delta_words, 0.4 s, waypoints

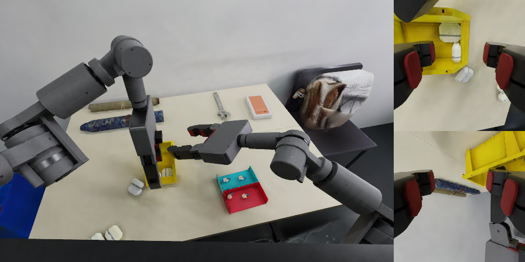R -68 612 506, -70 55 46, -57 -3 -82, 106. L -164 637 376, 1 99 -14, 8 -14 -99, 106. Base. Camera 1455, -1 74 67, 100 1 0

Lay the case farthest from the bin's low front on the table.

R right 2 down 3 tipaway 1 ccw 1 tipright 1 L right 1 down 25 near 4 ccw 3 close 1
